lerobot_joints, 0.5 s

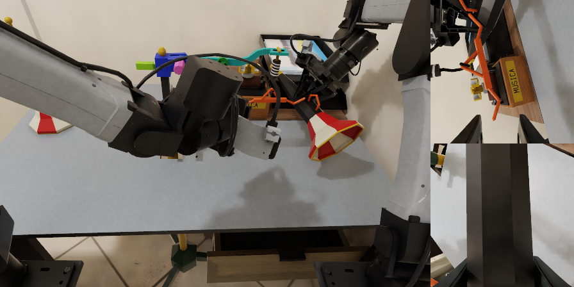R joints -5 127 112 -86 -37 -38, 397 -245 123, -10 61 -79, 45 -67 -58, 44. L joints -68 94 51 17 -30 76, 252 -80 169, 76 -53 -37, -31 20 -93, 28. Camera -166 -14 465, 75 -2 -66, -1 -100 3
{"right_j1.pos": -5.3, "right_j2.pos": 126.8, "right_j3.pos": 111.9, "right_j4.pos": -86.4, "right_j5.pos": -36.6, "right_j6.pos": -37.9, "right_grip.pos": 45, "left_j1.pos": -67.9, "left_j2.pos": 93.7, "left_j3.pos": 51.3, "left_j4.pos": 17.1, "left_j5.pos": -30.5, "left_j6.pos": 75.8, "left_grip.pos": 29}

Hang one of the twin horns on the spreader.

{"right_j1.pos": -4.5, "right_j2.pos": 125.4, "right_j3.pos": 110.8, "right_j4.pos": -85.5, "right_j5.pos": -37.2, "right_j6.pos": -37.2, "right_grip.pos": 40, "left_j1.pos": -68.1, "left_j2.pos": 92.4, "left_j3.pos": 53.0, "left_j4.pos": 16.9, "left_j5.pos": -30.5, "left_j6.pos": 74.2, "left_grip.pos": 30}
